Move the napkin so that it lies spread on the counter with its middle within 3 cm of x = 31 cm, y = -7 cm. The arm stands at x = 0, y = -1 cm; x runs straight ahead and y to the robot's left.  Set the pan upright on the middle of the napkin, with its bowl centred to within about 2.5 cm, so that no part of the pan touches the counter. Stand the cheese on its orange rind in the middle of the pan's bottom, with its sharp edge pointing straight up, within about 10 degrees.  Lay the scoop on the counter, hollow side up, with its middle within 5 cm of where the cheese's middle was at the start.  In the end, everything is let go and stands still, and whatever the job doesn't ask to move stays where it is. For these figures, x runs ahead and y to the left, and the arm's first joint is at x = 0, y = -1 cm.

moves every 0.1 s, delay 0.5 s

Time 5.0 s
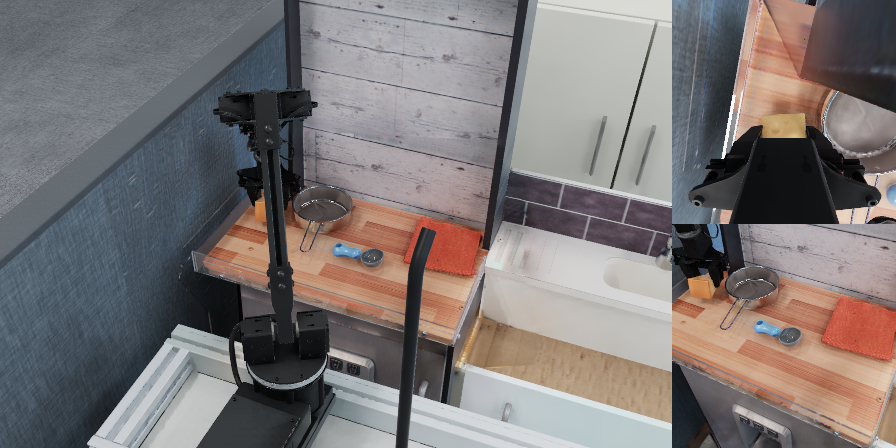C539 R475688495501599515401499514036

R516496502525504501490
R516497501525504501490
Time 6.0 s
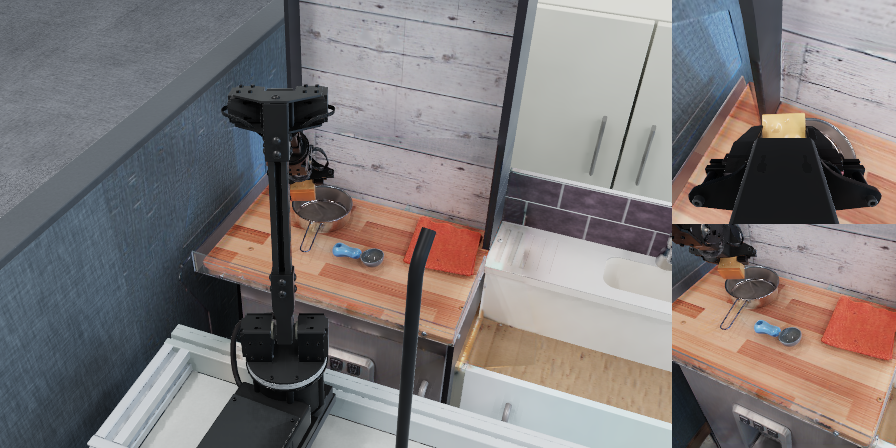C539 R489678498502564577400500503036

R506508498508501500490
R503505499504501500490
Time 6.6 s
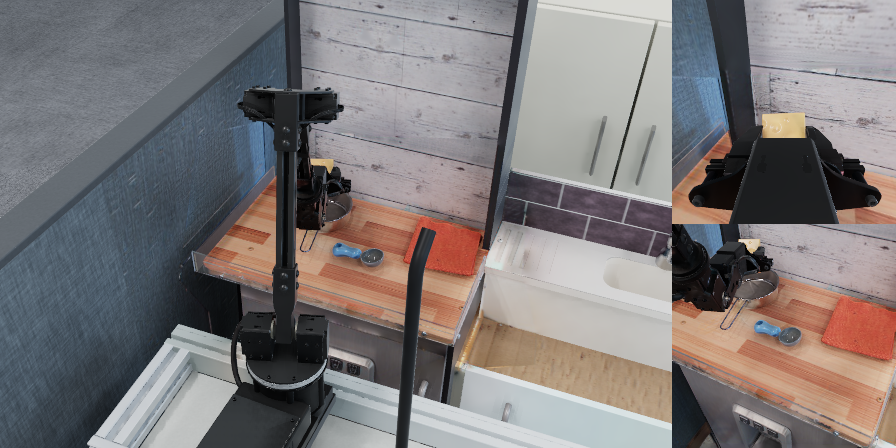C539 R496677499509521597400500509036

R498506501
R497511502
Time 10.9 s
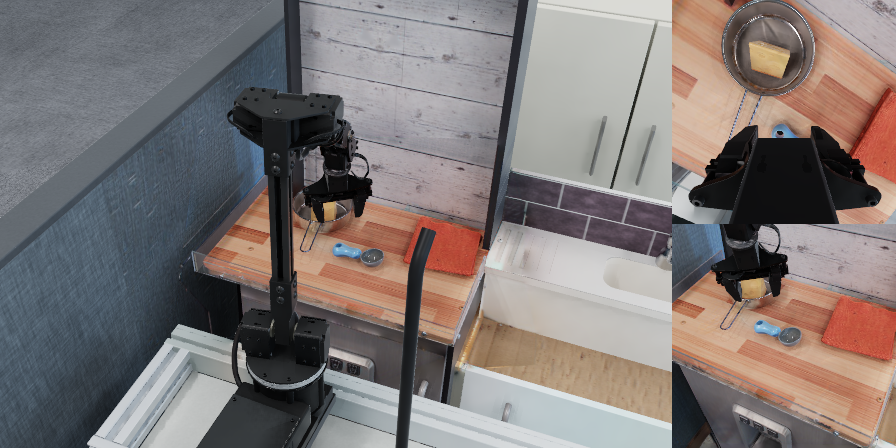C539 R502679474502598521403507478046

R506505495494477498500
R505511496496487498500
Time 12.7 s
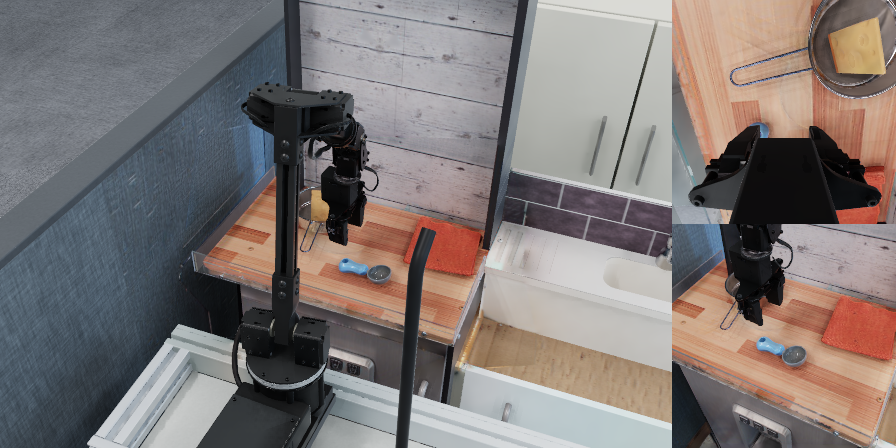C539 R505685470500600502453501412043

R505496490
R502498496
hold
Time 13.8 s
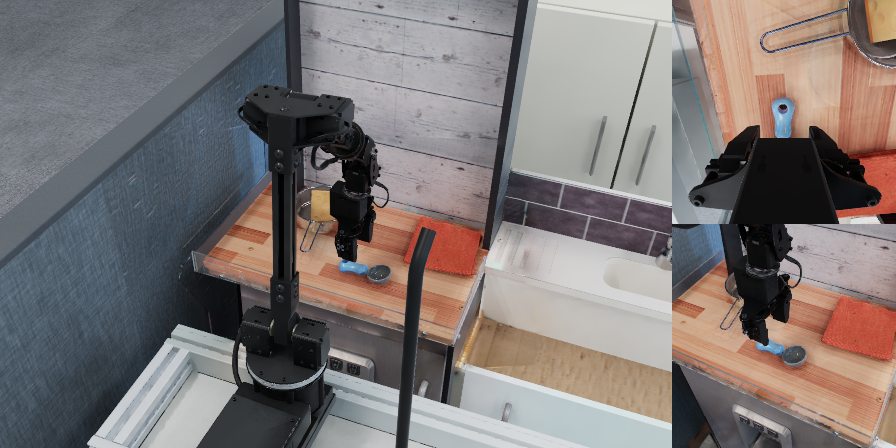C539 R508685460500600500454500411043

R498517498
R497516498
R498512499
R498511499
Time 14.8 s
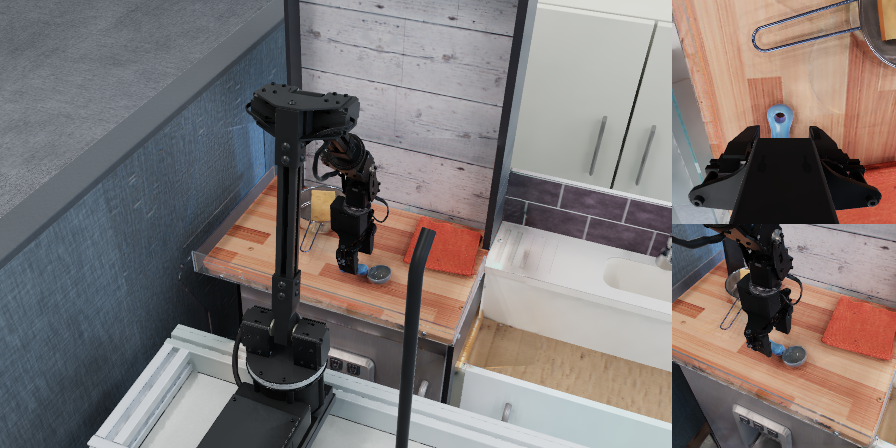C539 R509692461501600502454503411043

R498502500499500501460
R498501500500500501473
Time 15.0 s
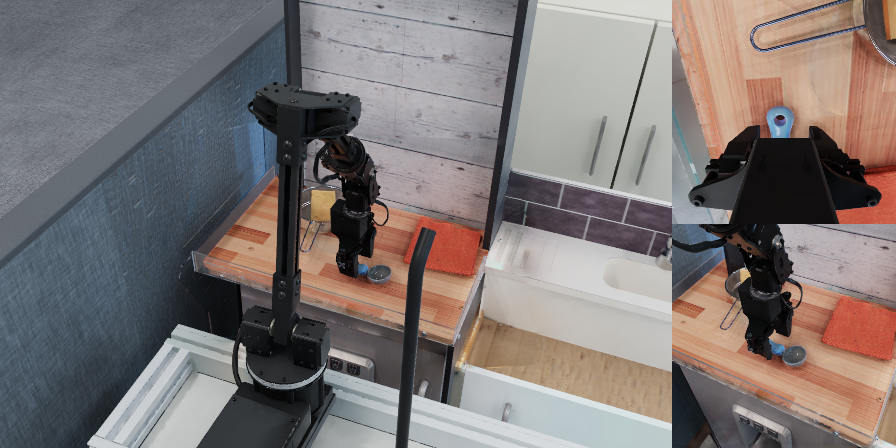C539 R509693461501600502454503411043

R497501500500500501480
R497502500499500501480
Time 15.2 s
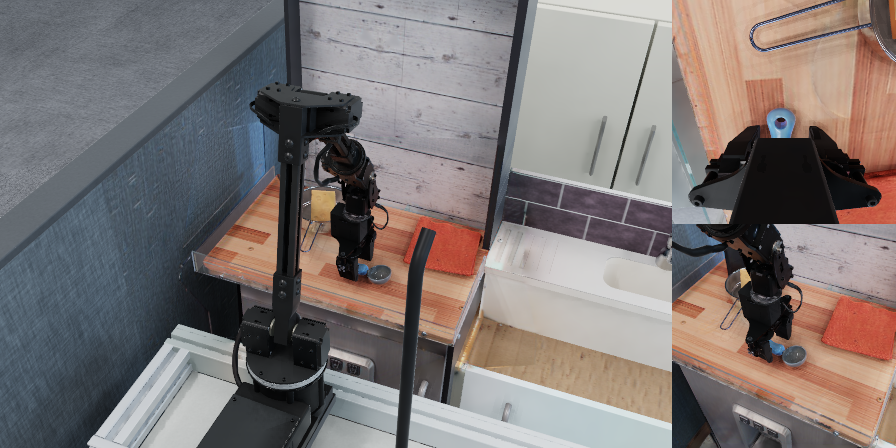C539 R509694460501600502454502411043

R498501500499500500480
hold
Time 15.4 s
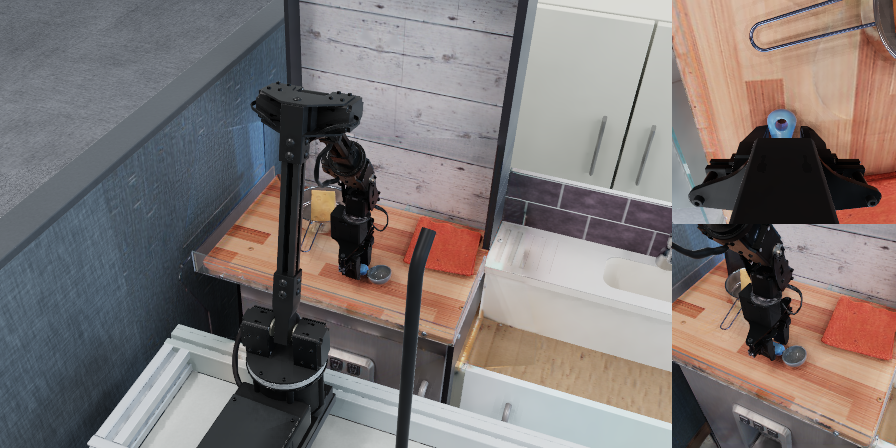C539 R509695460501600502454502411024

hold
hold
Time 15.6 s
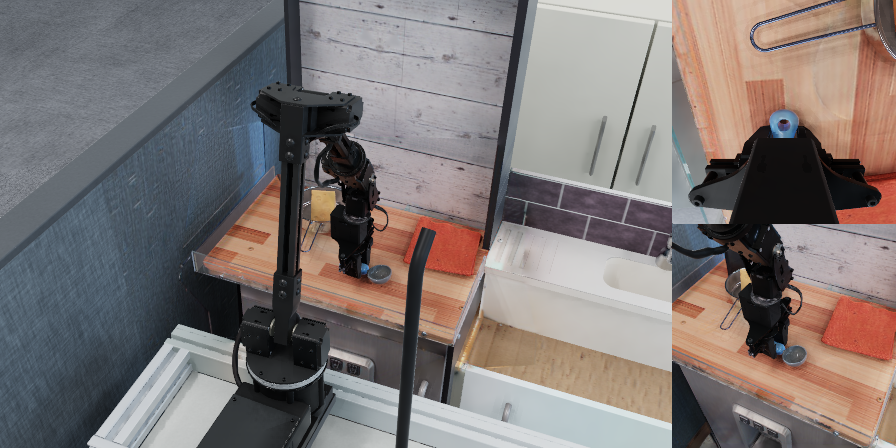C539 R509695460501600502454502411021

hold
R498488501
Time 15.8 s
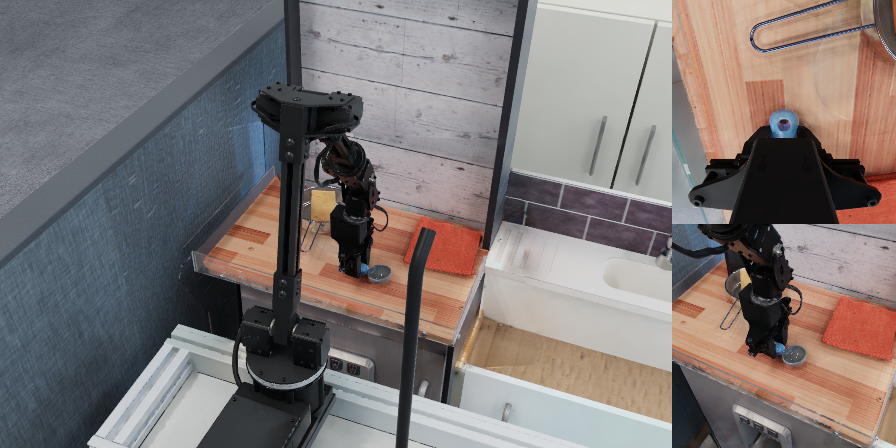C539 R509695460501600502454502411021

R496475502500501500490
R486473512501503500490
R478472522503504499490
R464482533502504499490
R455491539502505499490
R449496542502504499490
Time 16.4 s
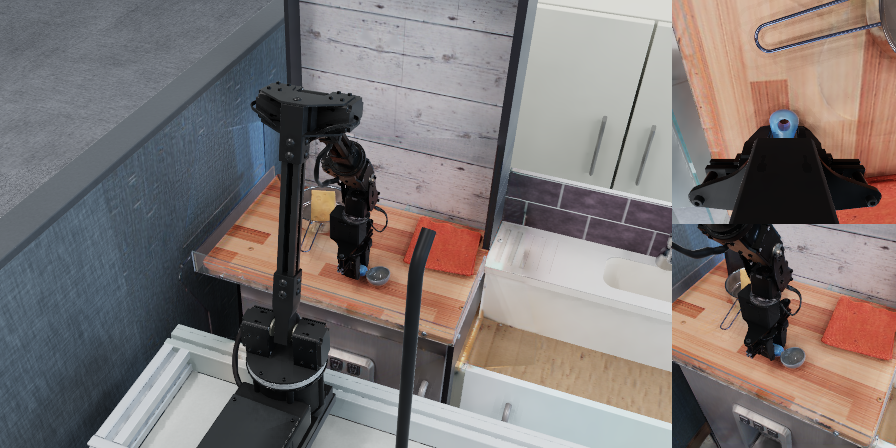C539 R508694459499600499453499412021

R447500539499505500490
R450500537500504500490
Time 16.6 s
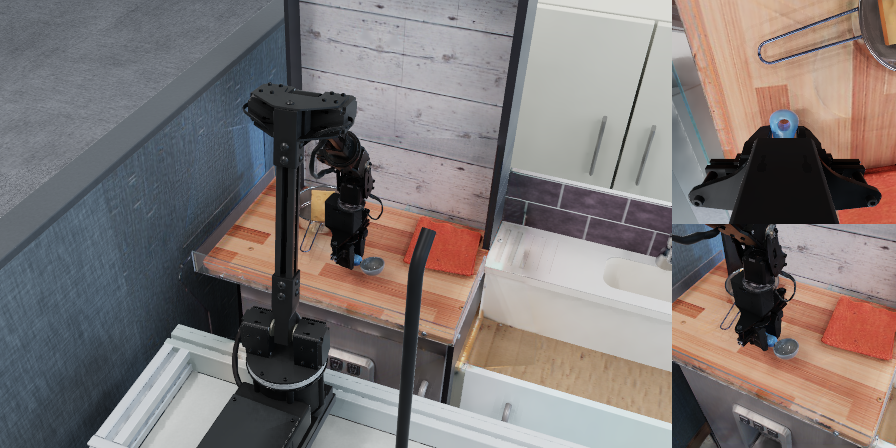C539 R505689461499600499448498414021

R452501535500504499490
R464511525
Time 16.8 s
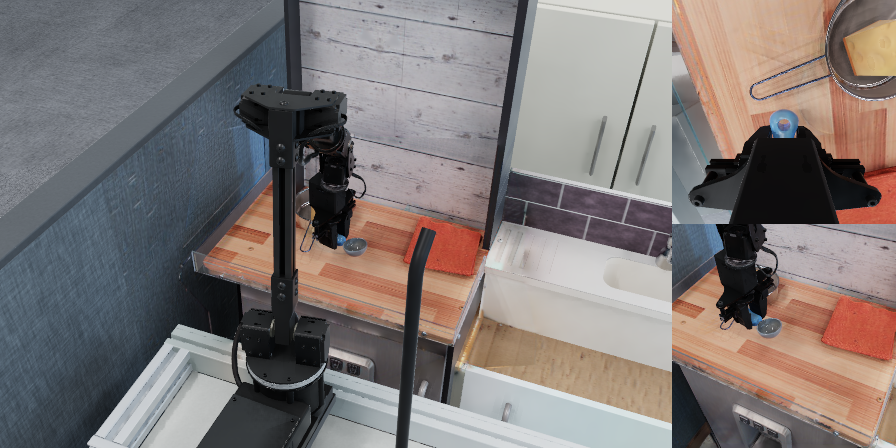C539 R498685469499600501442501418021

R474521518500499499490
R487524509
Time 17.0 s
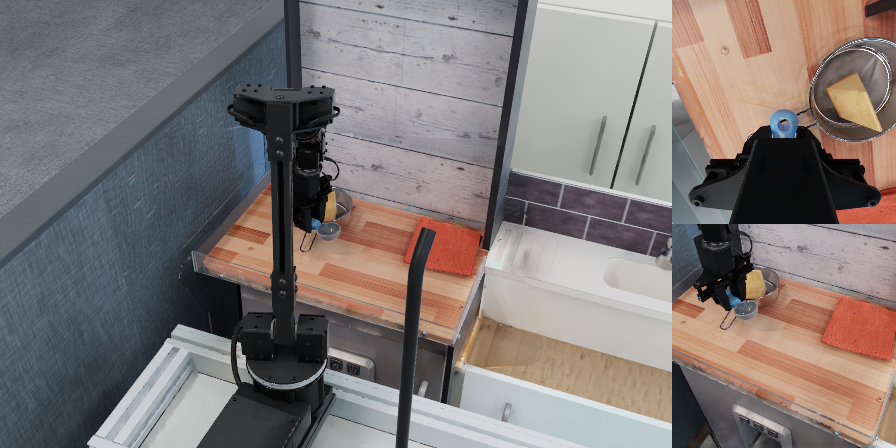C539 R489685477499600502437500422021

R495522505
R499514502
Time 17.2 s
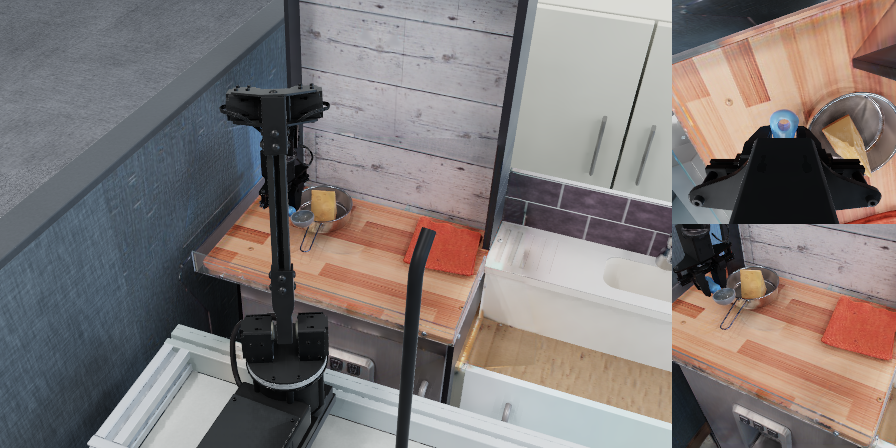C539 R479685485498600502433500426021

R500506502
R500500502501500500520
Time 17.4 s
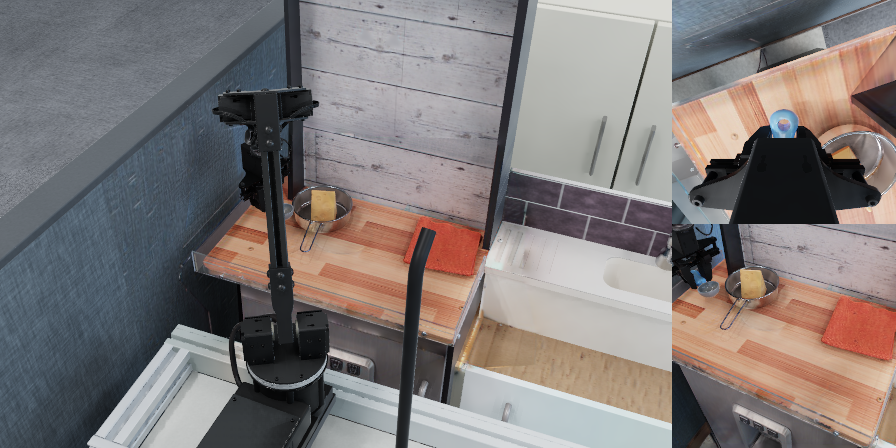C539 R472687489498600501432499427021

R500500501501500500520
R500500501501500500516
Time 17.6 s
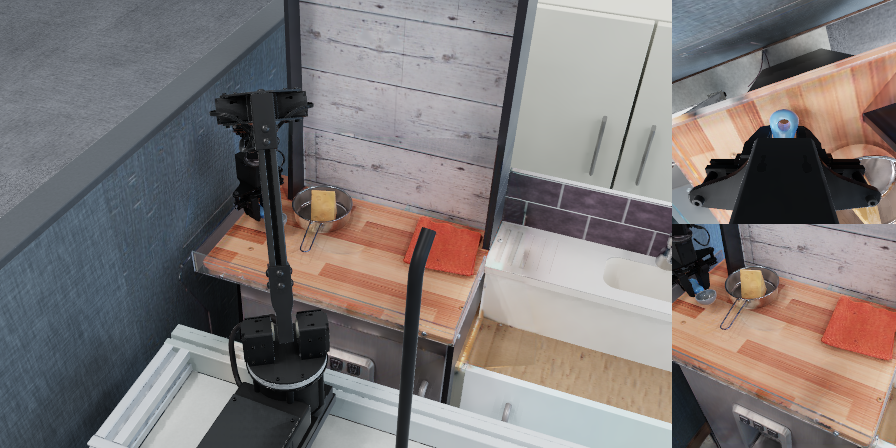C539 R470693490499600500432499427021

R500498502
R500497503
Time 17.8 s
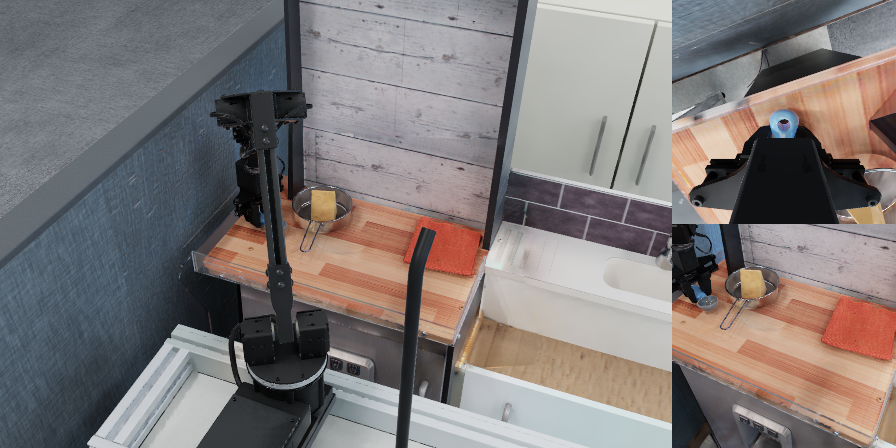C539 R470695491499600499432499427021

R500498502
R500498502
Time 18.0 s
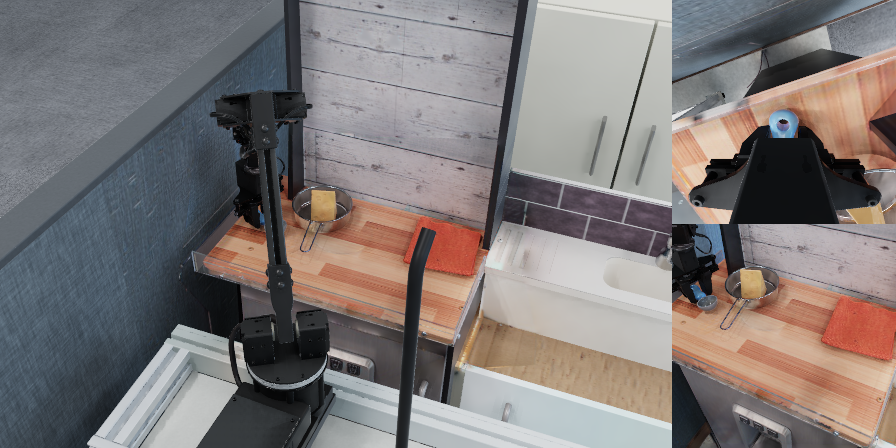C539 R470695491499600499432499427031

hold
hold
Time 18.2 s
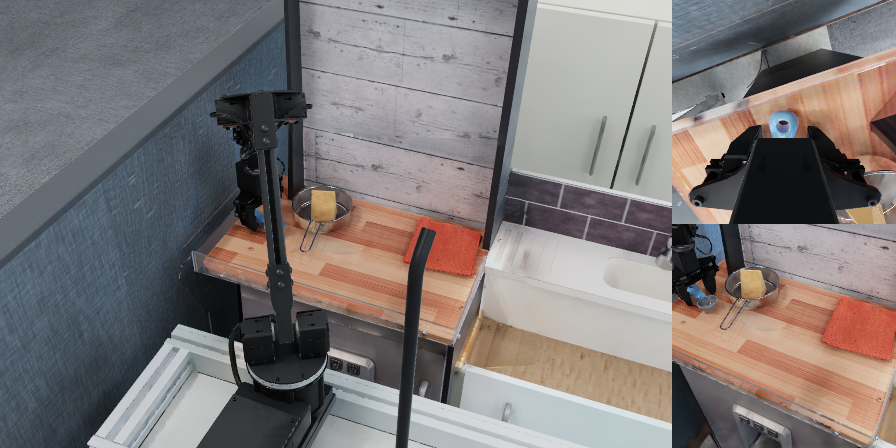C539 R470696491499600499432499427040

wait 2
R503484499500501500500
R505469498500503499500
R517462495501511500500
R529462493501518500500
R549476487500530500500
R566490481500540499500
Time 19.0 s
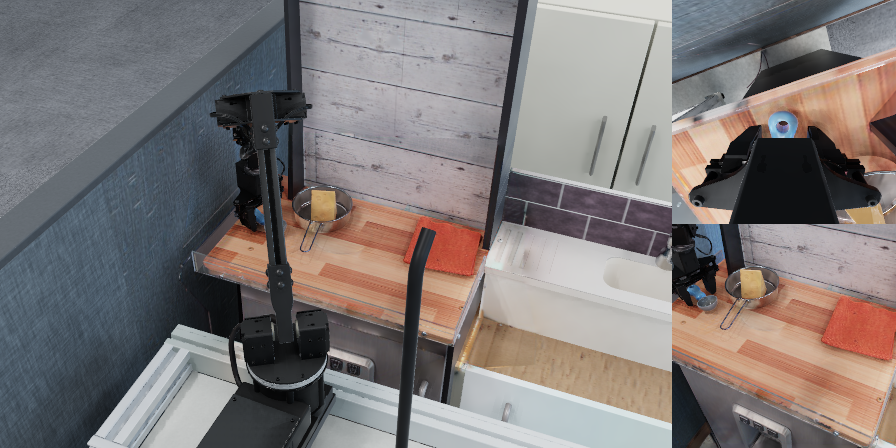C539 R470695491499600500432499427040

R573497478499545499500
R573498478500546499500
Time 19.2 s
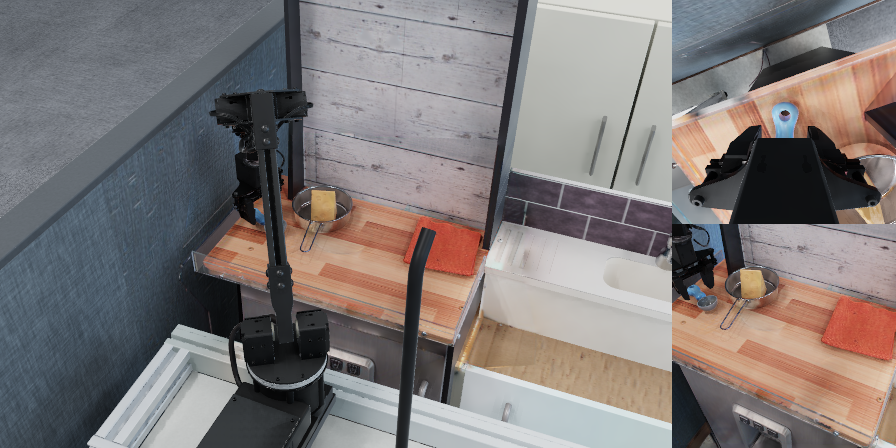C539 R470689490499600500430499429040

R572499478500546500500
R573499477500547500500
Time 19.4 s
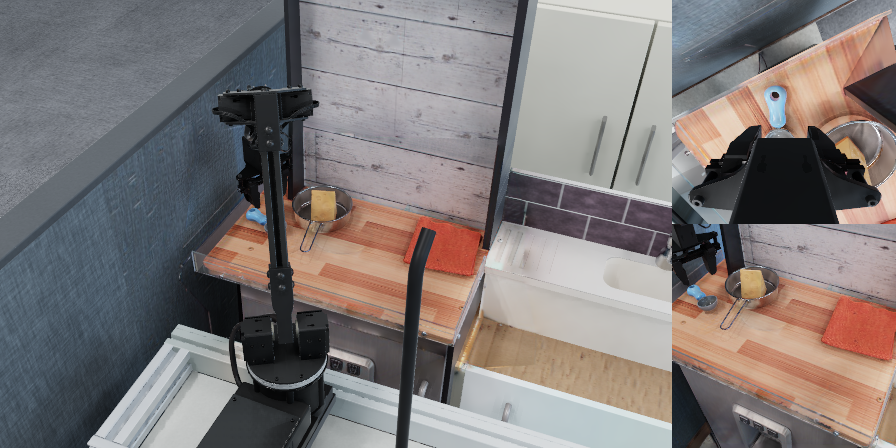C539 R476682489498600501420500440040

R573499476500546499500
R573500475500545499500
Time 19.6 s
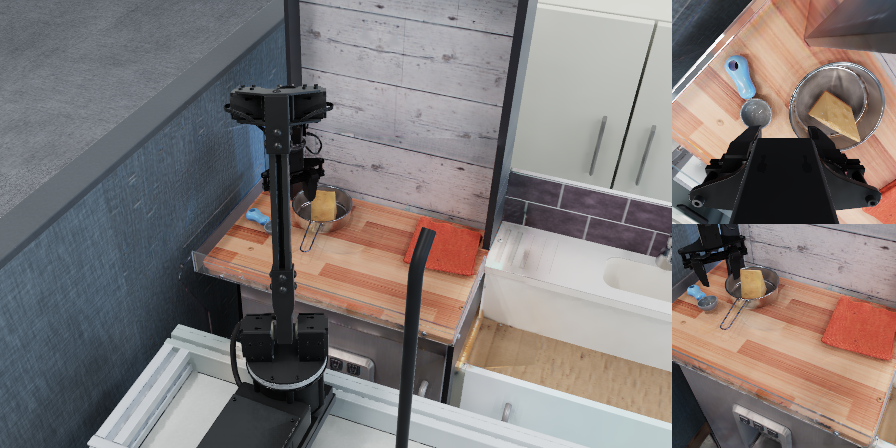C539 R488681485499600500406499466040

R561509478500535500500
R549517482500525500500
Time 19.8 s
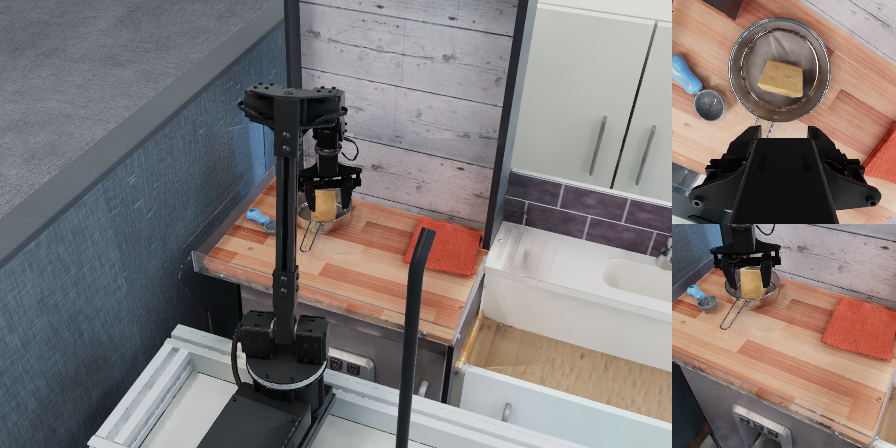C539 R501681482499600501400499498040

R530526488499513500500
R517529492499505500500
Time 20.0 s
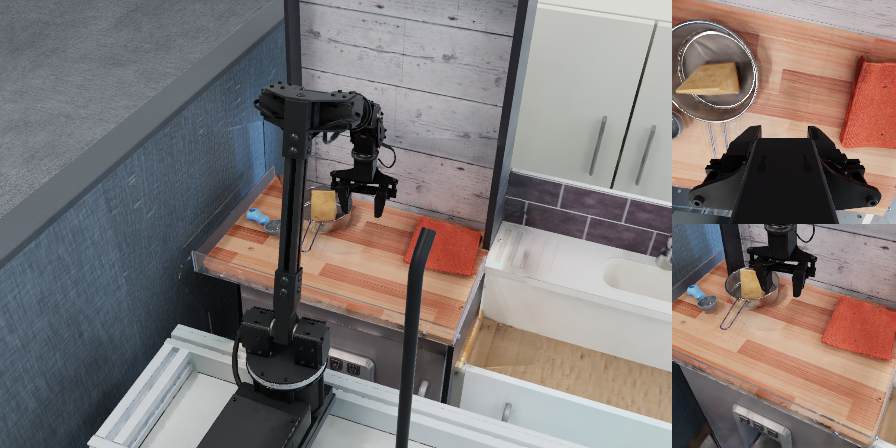C539 R515681478499600501405499530040

R507518495
R503507495
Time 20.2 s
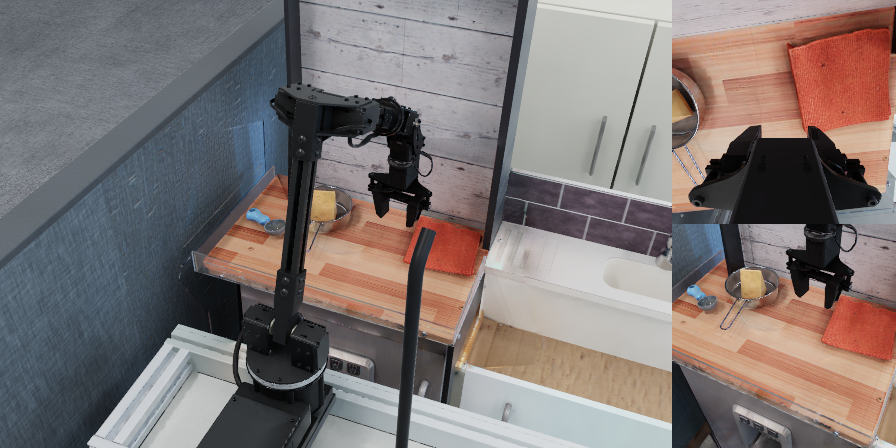C539 R528681473500600502417499556040

R503501497
R503501497
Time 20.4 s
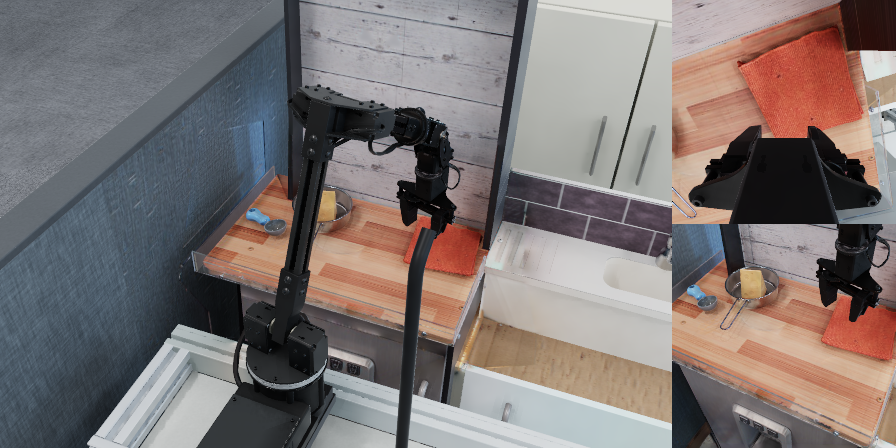C539 R536685471500600502426499567040

R502501497
R502501497
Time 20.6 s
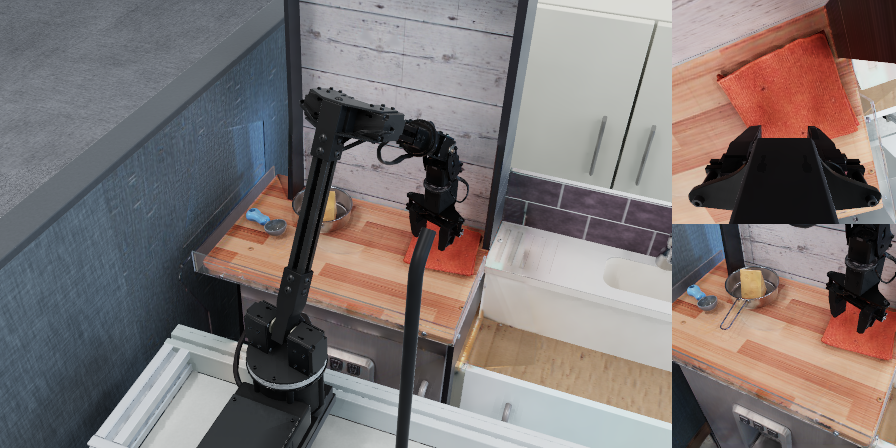C539 R538689471501600503428499569040

R502500499
hold
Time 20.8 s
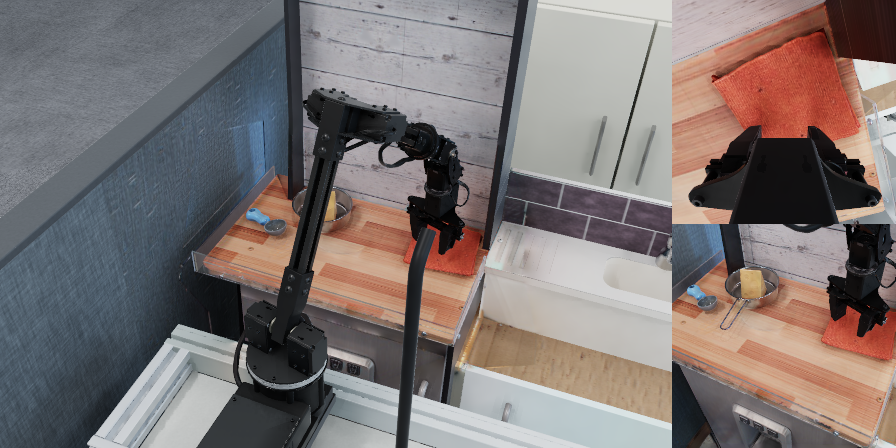C539 R538690471500600502428499569040

hold
hold
hold
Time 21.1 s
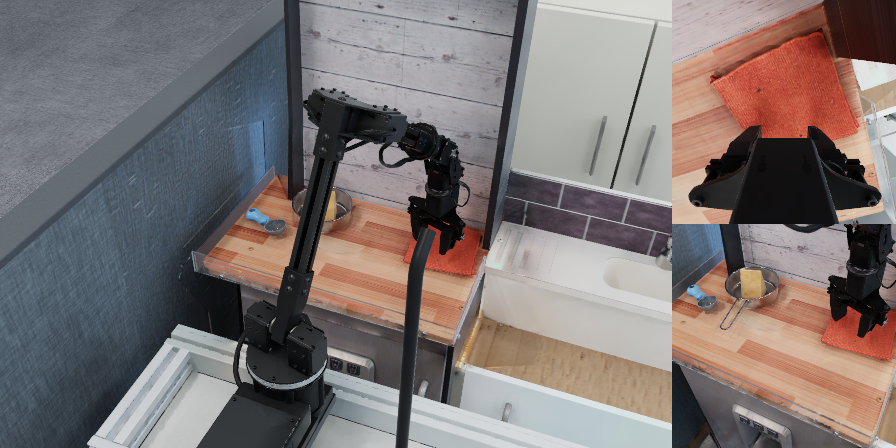C539 R539690470500600502428499570040

R499510498
R499519497
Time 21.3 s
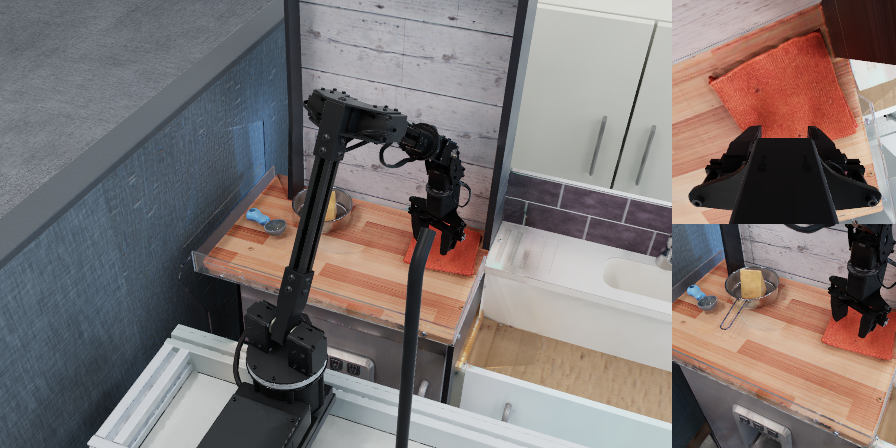C539 R539690470501600502428499570040

R499518497
R498513497
R495506495
R491504490
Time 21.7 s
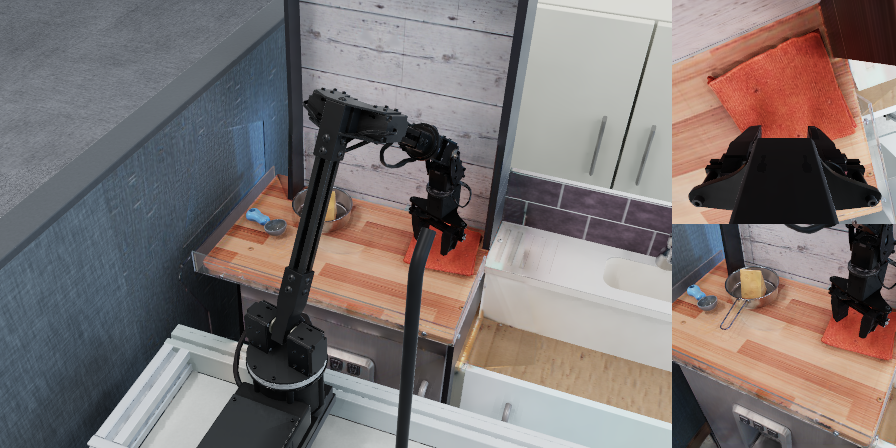C539 R539691470501600503428499570040

R485503484
R480504479
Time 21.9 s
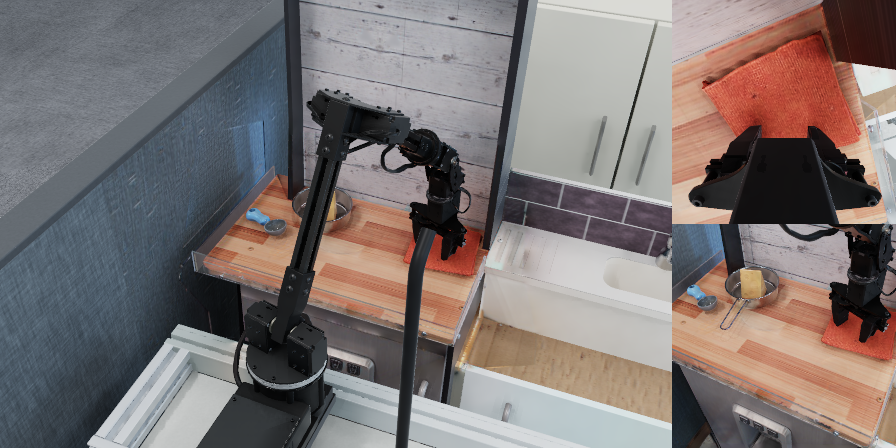C539 R539694470501600503428499570040

R477504477497500502500
R478504478497500502500
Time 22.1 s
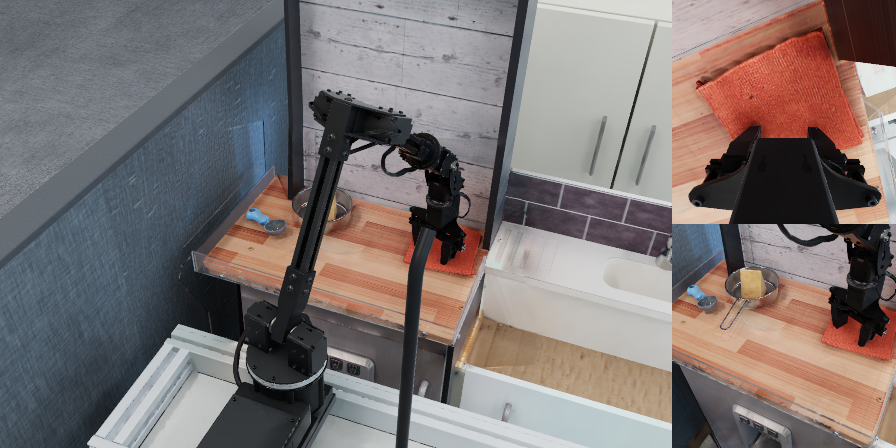C539 R539695470502600503428499570040

R484504484498500502500
R485504486498499502500
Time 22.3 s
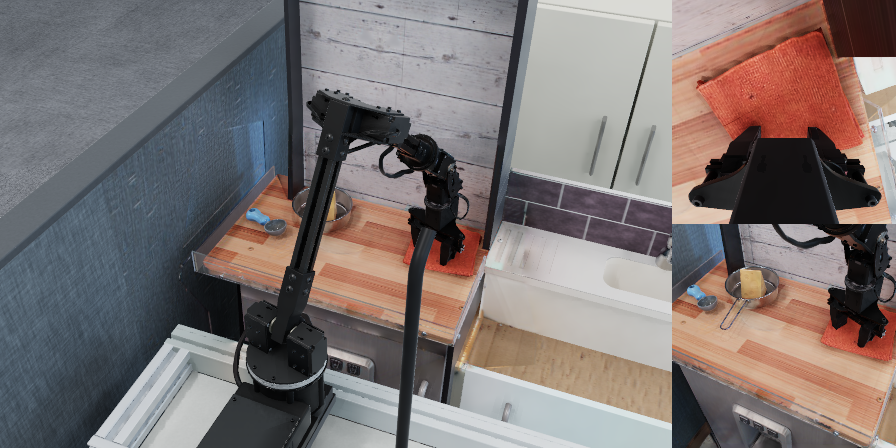C539 R539695469503600505428499570040

R484505486497499502500
R484505487497500503500
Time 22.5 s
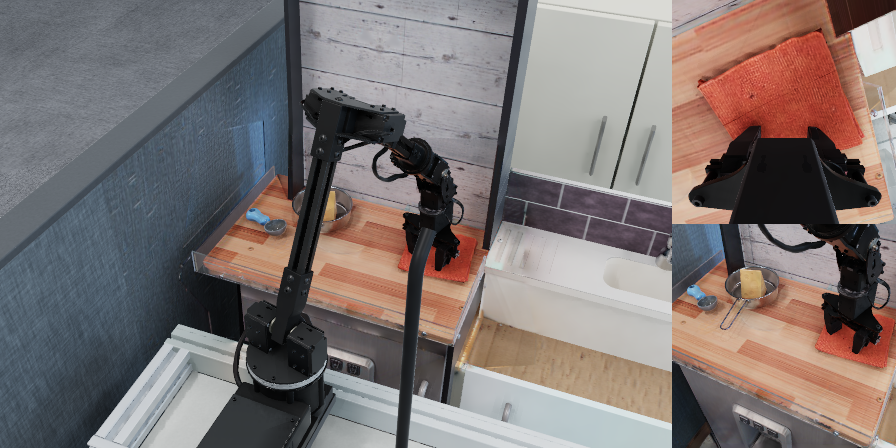C539 R536695465504600506428499570040

R486505490498500502500
R489498492498499502500
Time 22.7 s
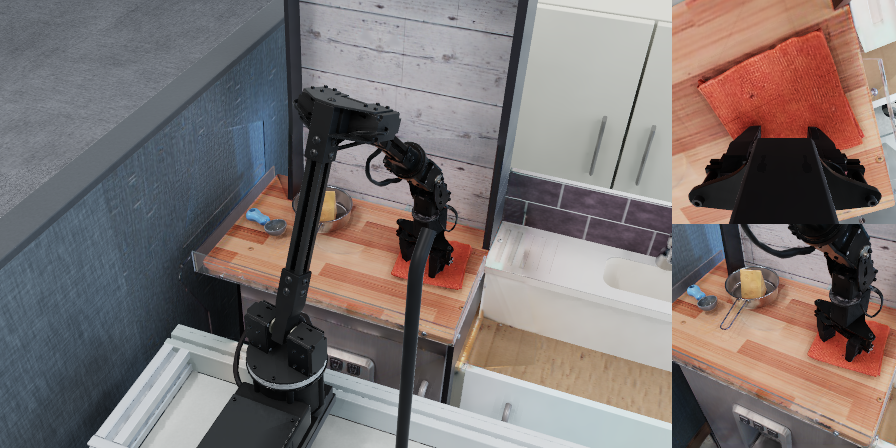C539 R534695462504600506429499570040

R491491494497499502500
R492493496497500502500
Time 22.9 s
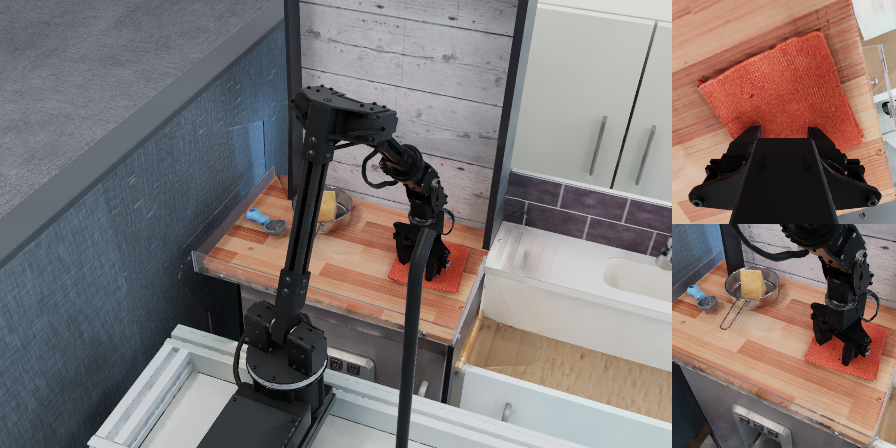C539 R533695460504600506429499570040

R495496501
R496499501
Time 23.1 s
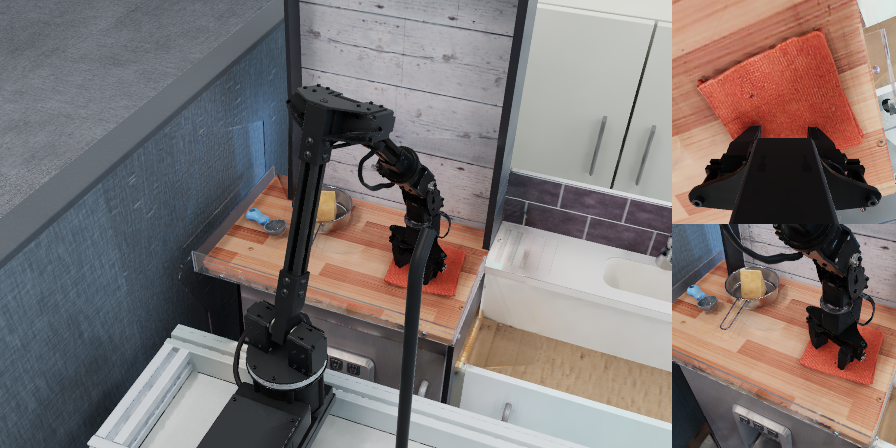C539 R531695459504600506429499570040

R497499501
R497499501
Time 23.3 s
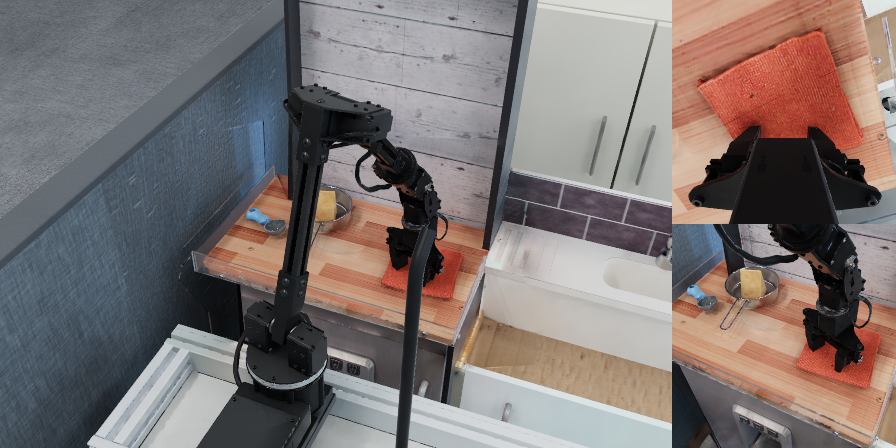C539 R530695457502600504428499570040

R497499501
R498499500
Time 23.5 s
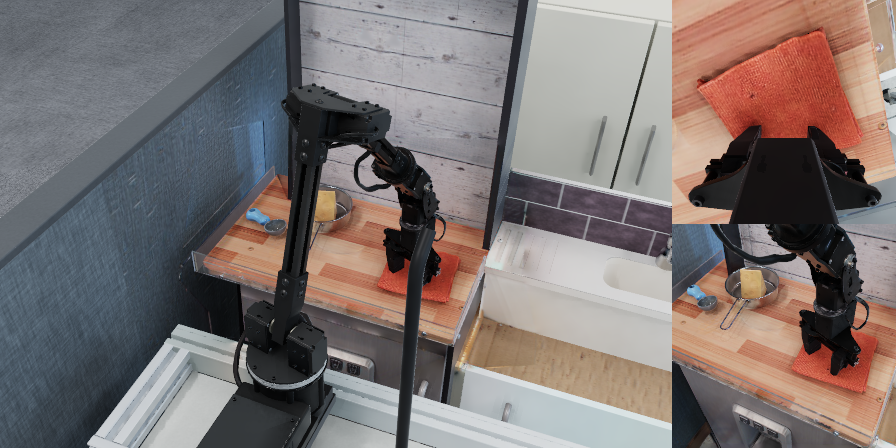C539 R529694456501600502429499570040

hold
hold
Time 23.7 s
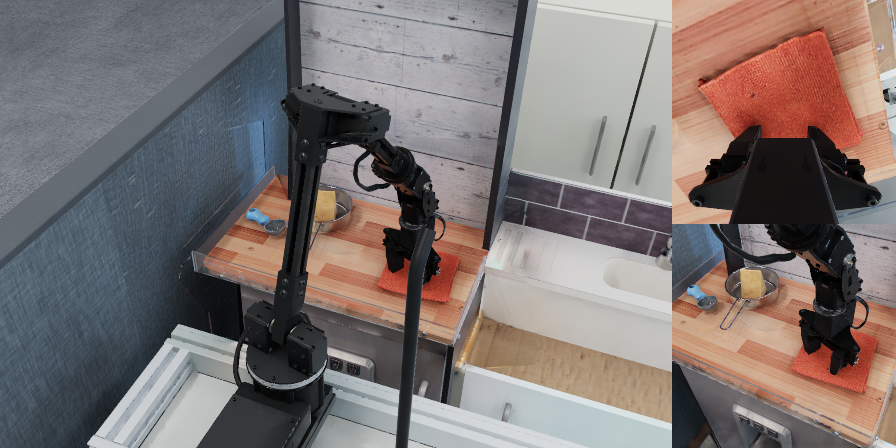C539 R529694456501600502429499570040

hold
hold
